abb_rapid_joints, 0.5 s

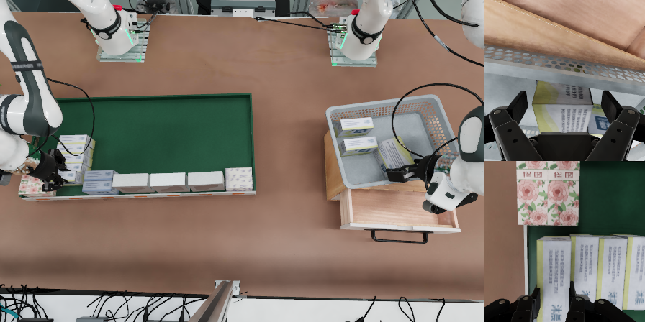R joints -3 24 1 -105 0 130 85, 640 -544 152, -1 -1 -100, -100 -6 1, 33. L joints 7 34 -7 -72 -2 85 -21, 623 504 269, -34 -10 -94, 33 -94 -2, 88. Camera 880 48 1071, -32 -1 -95, -2 100 0
T_ROB_R: MoveAbsJ [-3.0,24.4,1.1,-104.6,0.2,129.6,84.7], vmax, fine, tool0;
T_ROB_R: g_MoveTo 33.5;
T_ROB_L: MoveAbsJ [7.0,34.0,-7.5,-72.3,-2.4,85.4,-20.9], vmax, fine, tool0;
T_ROB_L: g_MoveTo 88.0;

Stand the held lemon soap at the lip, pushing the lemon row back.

T_ROB_R: MoveAbsJ [-3.2,24.1,1.1,-104.7,0.6,129.2,84.4], vmax, fine, tool0;
T_ROB_R: g_MoveTo 0.4;
T_ROB_L: MoveAbsJ [7.4,31.5,-7.5,-76.3,-2.9,87.7,-19.8], vmax, fine, tool0;
T_ROB_L: g_MoveTo 88.3;
